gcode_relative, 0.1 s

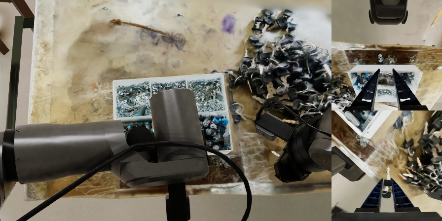R 309 -268 55, 0 0 -100, 75 -66 0, 22. L 315 -13 88, -1 -1 -100, -3 100 -1, 35. Camera 203 11 830, 30 -2 -95, -6 -100 0

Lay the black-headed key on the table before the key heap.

T1 G91 G1 X-0.6 Y-1.1 Z-6.9 A0.0 B0.0 C0.0 S0.0
T2 G91 G1 X-1.7 Y-7.3 Z-4.2 A0.0 B0.0 C-0.2 S33.9
